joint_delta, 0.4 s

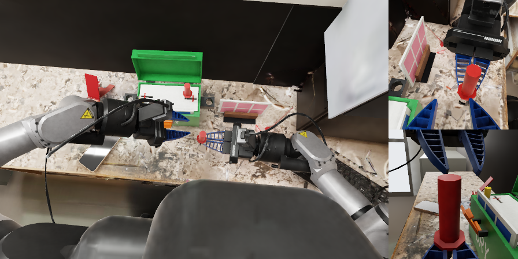R joints -21 -40 42 -77 38 -57 -30, 296 7 163, 6 100 -7, 100 -6 1, 5. L joints -33 74 -48 -118 -65 -34 -30, 312 61 231, 10 -83 -54, -98 -17 8, 33. Camera 125 17 914, 26 2 -97, 8 -100 0

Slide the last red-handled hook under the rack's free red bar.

R485507506514504488501495 L456506486492474461480503
